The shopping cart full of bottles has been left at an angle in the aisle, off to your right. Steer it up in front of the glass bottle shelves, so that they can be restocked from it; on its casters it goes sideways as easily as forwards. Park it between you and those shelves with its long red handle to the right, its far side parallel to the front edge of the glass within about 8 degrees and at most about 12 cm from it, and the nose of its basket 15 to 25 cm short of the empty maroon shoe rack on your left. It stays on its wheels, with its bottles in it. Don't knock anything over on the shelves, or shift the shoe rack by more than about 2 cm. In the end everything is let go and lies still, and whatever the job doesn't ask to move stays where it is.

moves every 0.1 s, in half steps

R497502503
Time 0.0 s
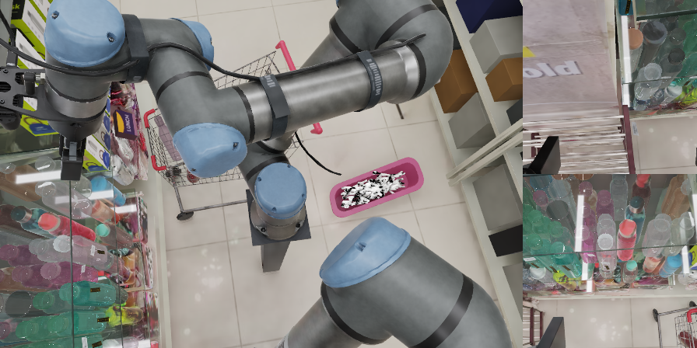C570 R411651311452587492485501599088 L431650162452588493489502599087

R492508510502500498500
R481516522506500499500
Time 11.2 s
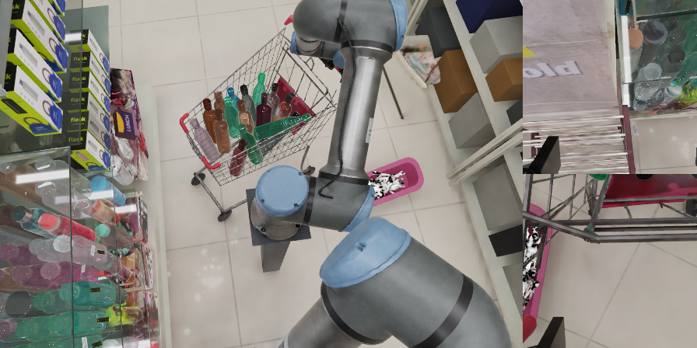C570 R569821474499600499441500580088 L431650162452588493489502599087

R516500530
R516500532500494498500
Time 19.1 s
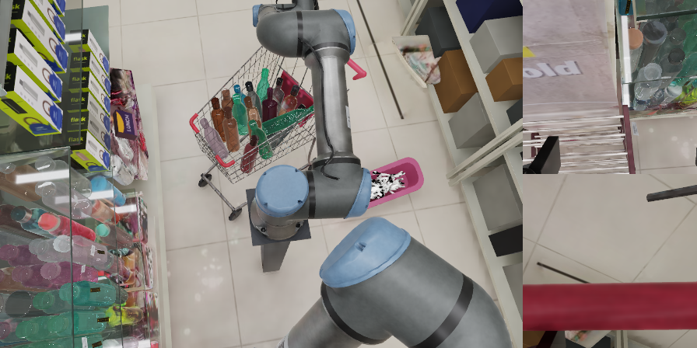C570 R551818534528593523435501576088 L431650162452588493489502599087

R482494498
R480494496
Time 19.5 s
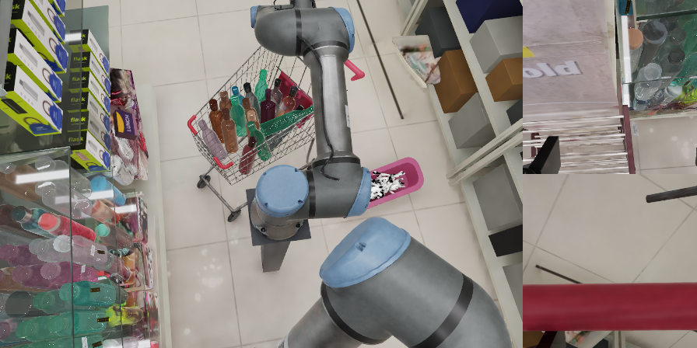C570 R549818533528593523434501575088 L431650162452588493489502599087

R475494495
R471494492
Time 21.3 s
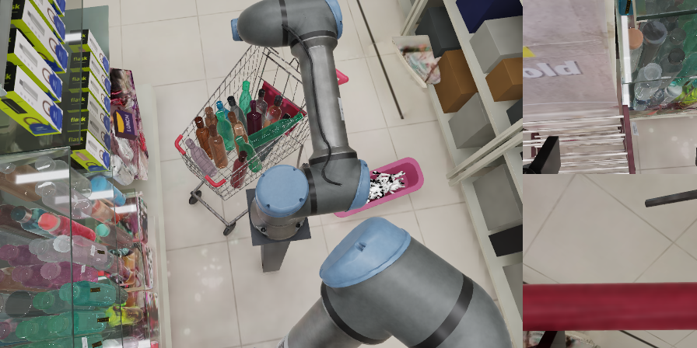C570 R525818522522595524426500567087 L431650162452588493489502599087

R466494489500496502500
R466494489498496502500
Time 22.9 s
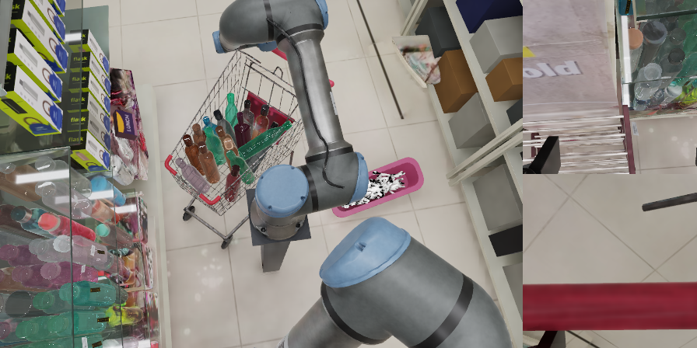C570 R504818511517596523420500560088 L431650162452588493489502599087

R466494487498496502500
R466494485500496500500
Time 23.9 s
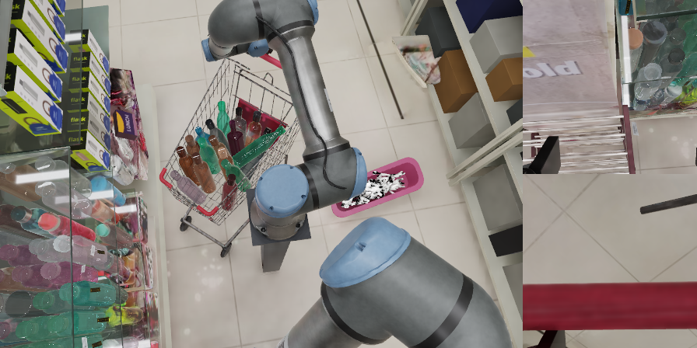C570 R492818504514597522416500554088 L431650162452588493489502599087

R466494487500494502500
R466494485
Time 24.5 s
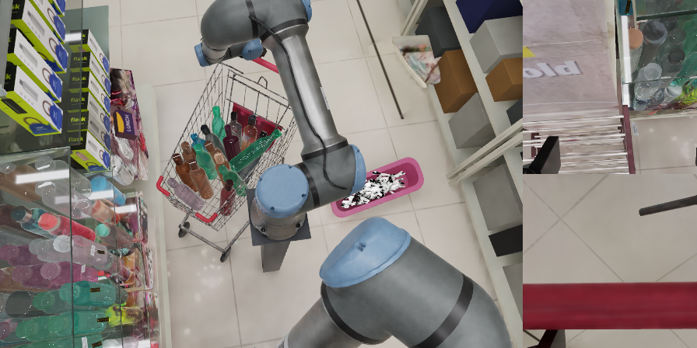C570 R484819499513597521414500551087 L431650162452588493489502599087

R468496485500496502500
R467494483500496500500
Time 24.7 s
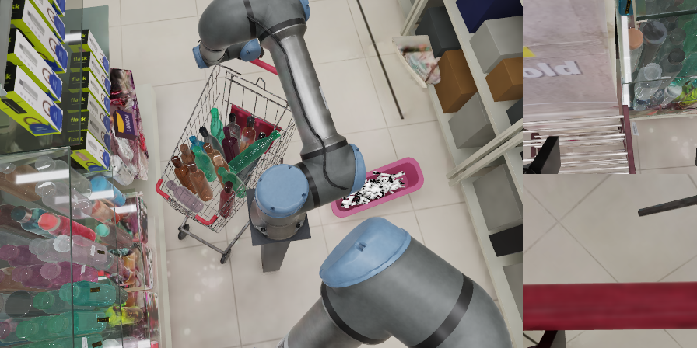C570 R481819497512597521413500550087 L431650162452588493489502599087

R468494485500494502500
R469494483
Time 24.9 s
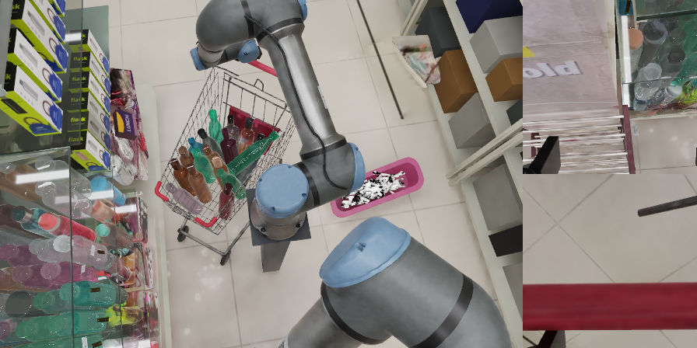C570 R479819496512597521412500548087 L431650162452588493489502599087

R469494483498496502500
R467494483498496500500
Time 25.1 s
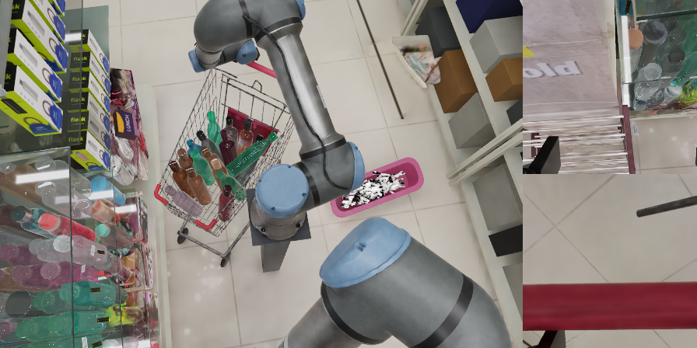C570 R476819494511597520412500547087 L431650162452588493489502599087

R467494483498494502500
R469494483
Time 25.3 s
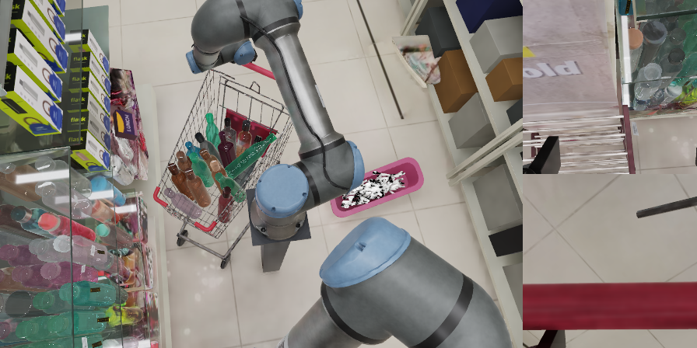C570 R474819492511597520411500546087 L431650162452588493489502599087

R469494483500496502500
R469494483500496500500
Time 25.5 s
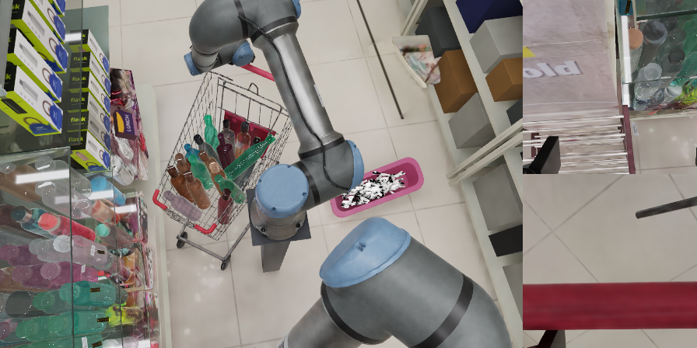C570 R472819491510598520411500545088 L431650162452588493489502599087

R469496483500494502500
R469496483
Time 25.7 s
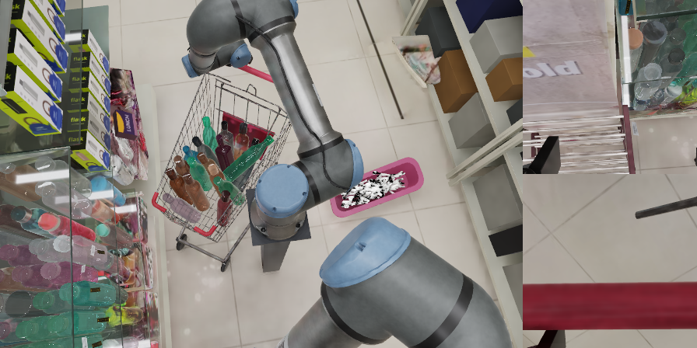C570 R469819489510598520410500543088 L431650162452588493489502599087

R469494483498496502500
R467494481498496500500
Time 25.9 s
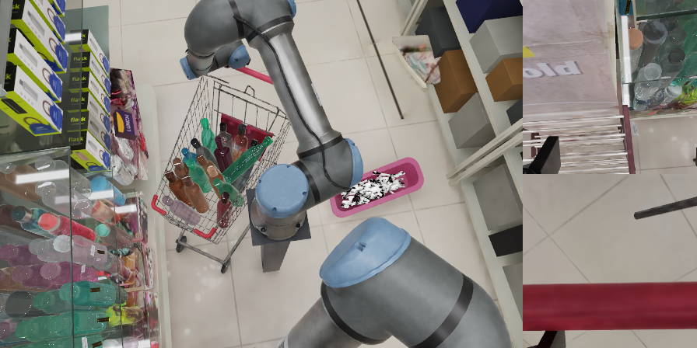C570 R467819487509598519409500542087 L431650162452588493489502599087

R467494481498494502500
R469496481
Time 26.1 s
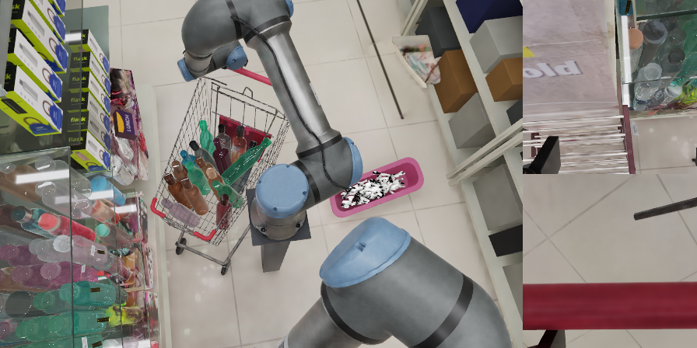C570 R464819485509598518409500541088 L431650162452588493489502599087

R469496481498496502500
R469494481500496500500
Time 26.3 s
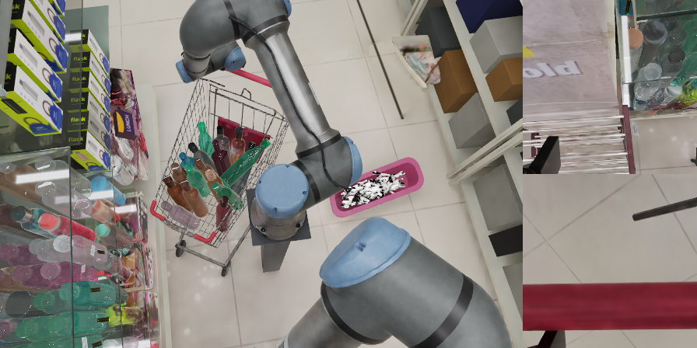C570 R462819484508598518408500540088 L431650162452588493489502599087

R469494481498494500500
R469494481
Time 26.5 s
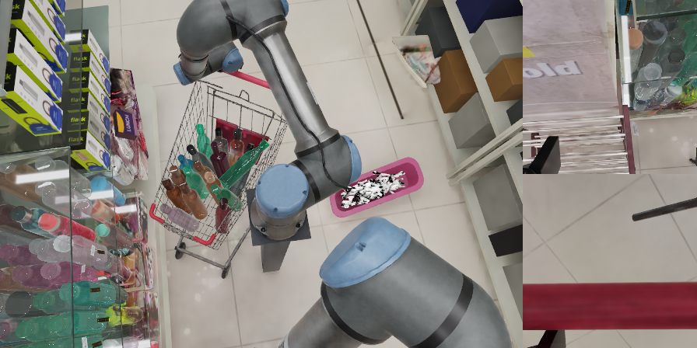C570 R460819482508598518408501538087 L431650162452588493489502599087

R471494482498496502500
R470494479500496502500
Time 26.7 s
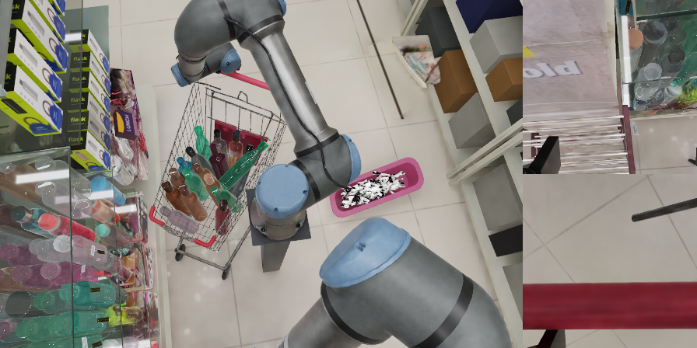C570 R457819480508598517407501537087 L431650162452588493489502599087

R469496481500494502500
R469496481
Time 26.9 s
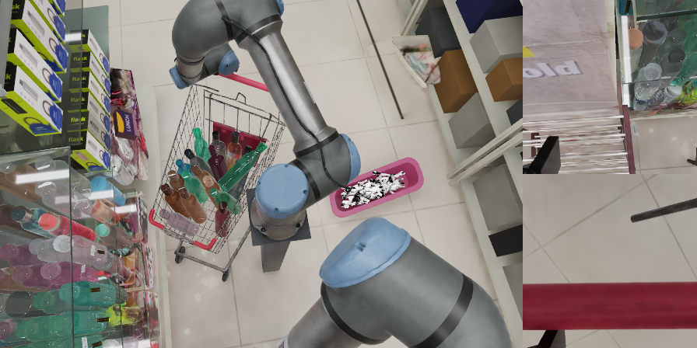C570 R455819478507598517407501536087 L431650162452588493489502599087

R469496481498496502500
R470494479498496502500
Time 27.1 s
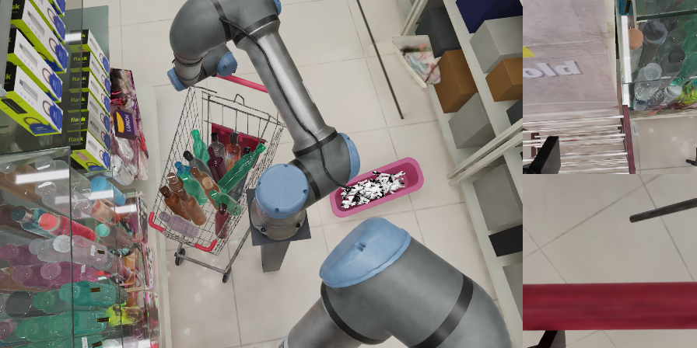C570 R453819476507598517406501535087 L431650162452588493489502599087

R470494479498494502500
R470494479
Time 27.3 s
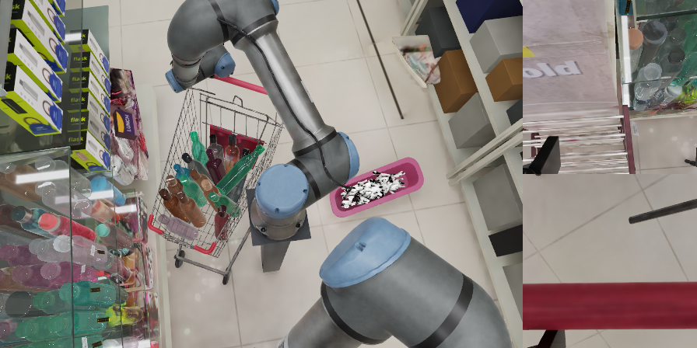C570 R450819474506599516406501533087 L431650162452588493489502599087

R470496479500496502500
R470496479500496502500
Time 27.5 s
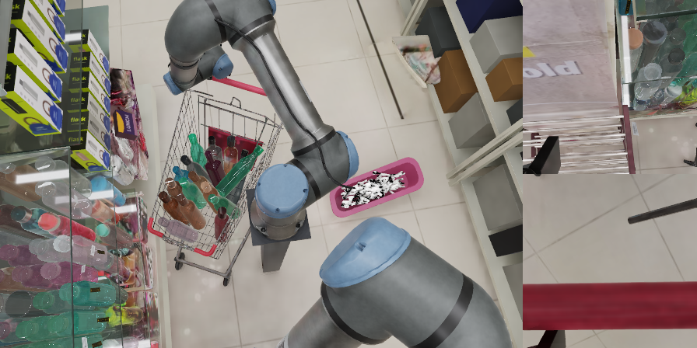C570 R448819472506599516405500532088 L431650162452588493489502599087

R472496480498494502500
R470494479
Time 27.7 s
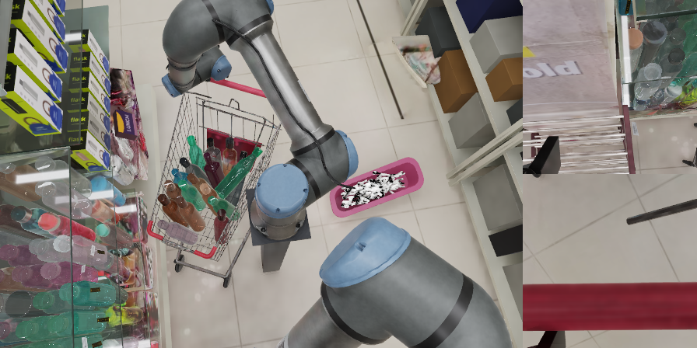C570 R446819470505599515405500531088 L431650162452588493489502599087

R472494480498494502500
R472494478
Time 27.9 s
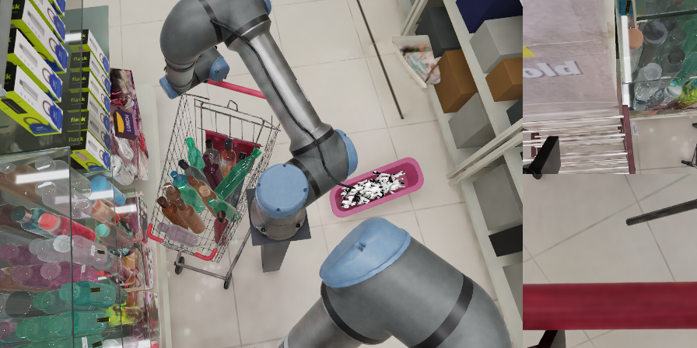C570 R444819468505599515404500529087 L431650162452588493489502599087

R472496480500494502500
R472494480
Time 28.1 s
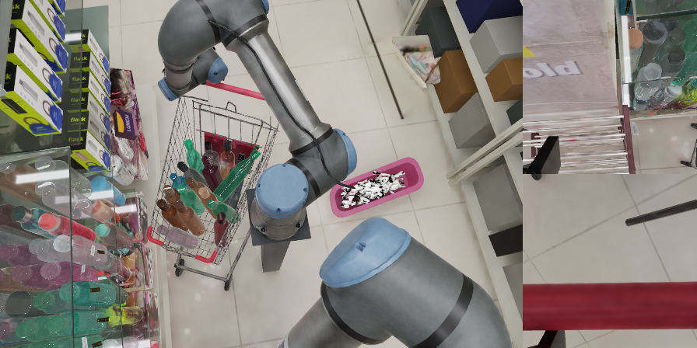C570 R442819466504599515404500528087 L431650162452588493489502599087

R470496479498494500500
R472494478
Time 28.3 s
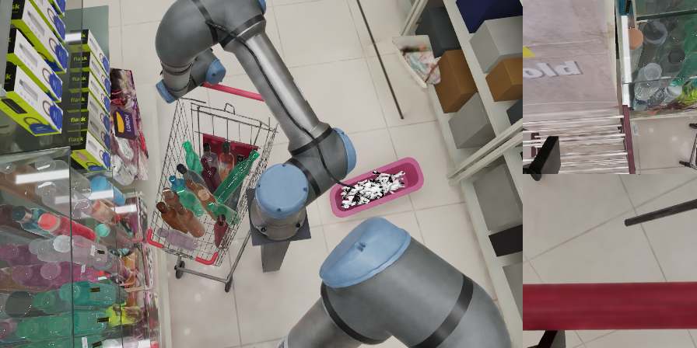C570 R439819464504599514404501526087 L431650162452588493489502599087

R470496477498494502500
R470494477
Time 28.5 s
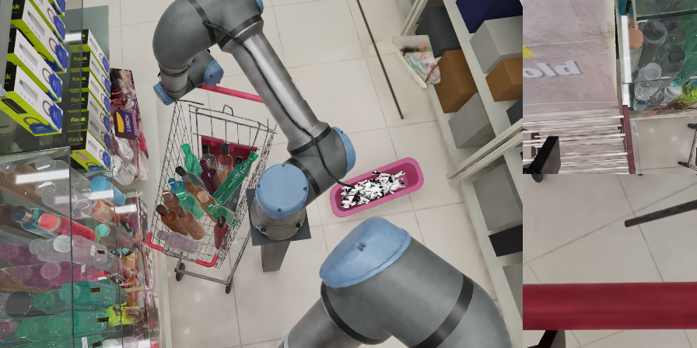C570 R437819462504599514403501525087 L431650162452588493489502599087

R472496480498496502500
R472494478498496500500
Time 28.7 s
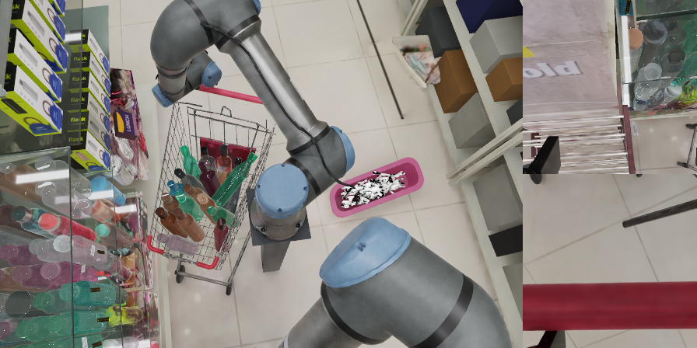C570 R435819460504599513403501524087 L431650162452588493489502599087

R474494478498494502500
R473494476
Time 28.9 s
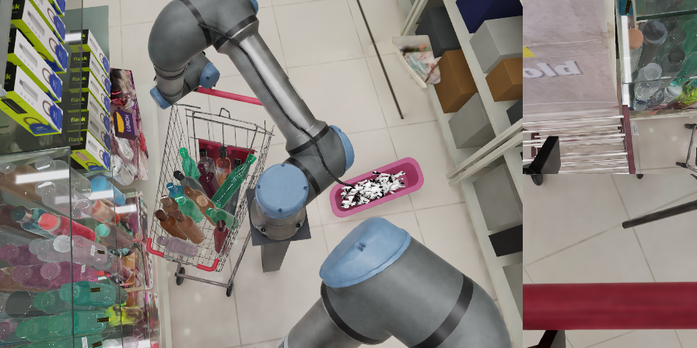C570 R433819458503599512403501522087 L431650162452588493489502599087

R473496476500494502500
R473496476
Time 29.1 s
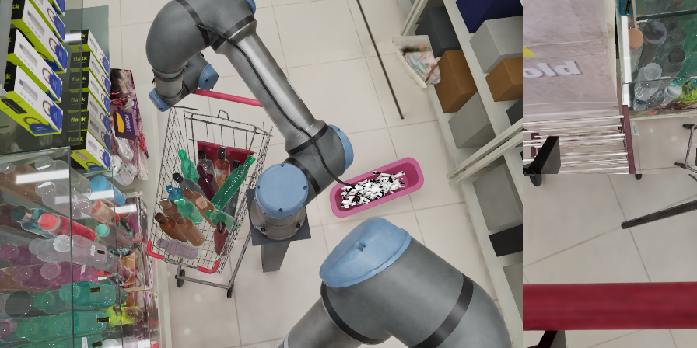C570 R431819456503599512402500521088 L431650162452588493489502599087

R472496478498494500500
R472494478
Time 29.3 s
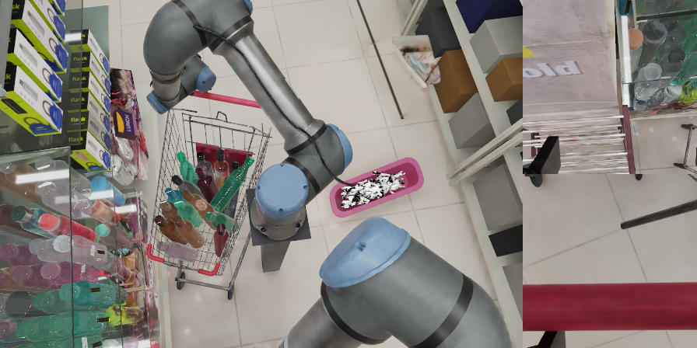C570 R429819454503599512402501519088 L431650162452588493489502599087

R472494478498496502500
R473494476500496502500
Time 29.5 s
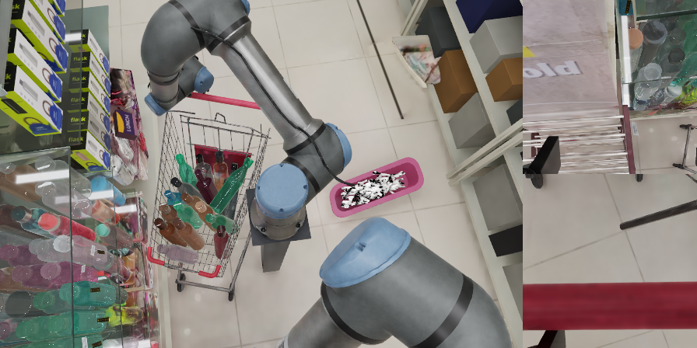C570 R427819452503599511402501518087 L431650162452588493489502599087

R473496476498494502500
R473494476
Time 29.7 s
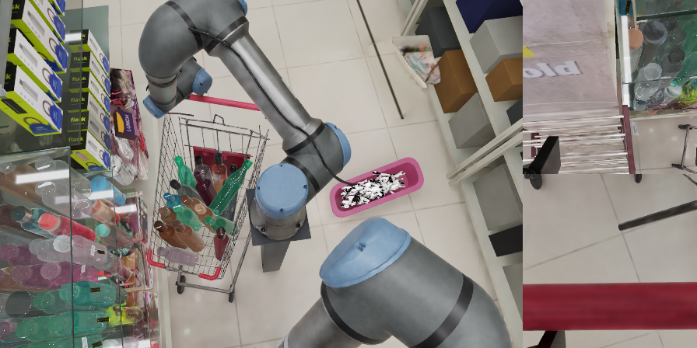C570 R425819449502599511401501517087 L431650162452588493489502599087

R474494476498494502500
R474494476
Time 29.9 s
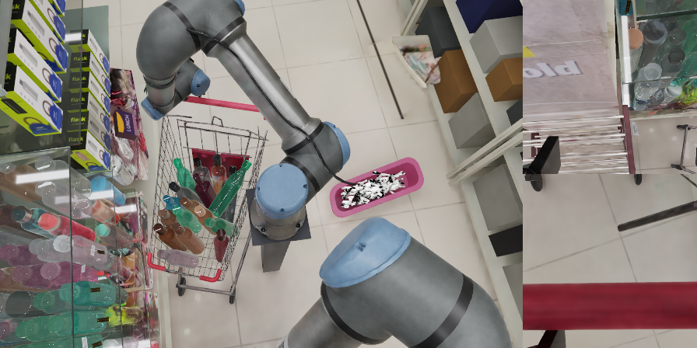C570 R423819447502599510401500515087 L431650162452588493489502599087

R474496476498494502500
R473496474
